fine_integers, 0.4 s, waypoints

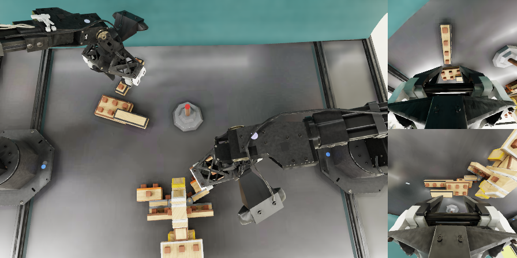R -36 -84 129, -1 -1 -100, -46 89 -1, 60. L 227 177 71, -1 3 -100, -46 -89 -2, 50. Camera -120 -7 704, 29 -2 -96, -3 -100 1
-3561,-8403,12862,7452,-30423,192,5999,22734,17706,7067,-30292,7320,208,5045

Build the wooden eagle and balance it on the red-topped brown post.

-3558,-8376,12878,7449,-30421,178,6060,23761,18250,4531,-30353,7333,96,5038
